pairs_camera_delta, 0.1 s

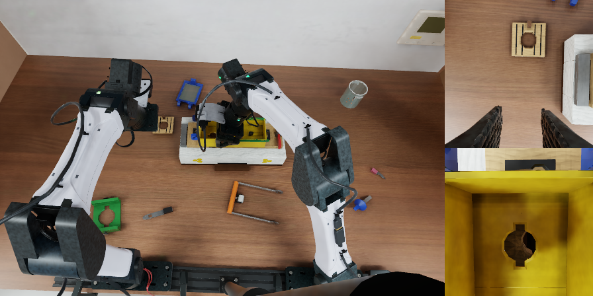R -6 -43 838, -38 43 82, 1 -88 47, 73. L -205 -72 756, -2 3 100, 100 2 2, 28. Camera 836, 2 -45 -89

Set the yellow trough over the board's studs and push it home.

R: position x=+1 y=+0 z=+3 rotation rx=+0.2 ry=+0.3 rz=-0.2 grip=-11 | L: position x=+0 y=+0 z=+0 rotation rx=-0.1 ry=+0.0 rz=+0.0 grip=-1
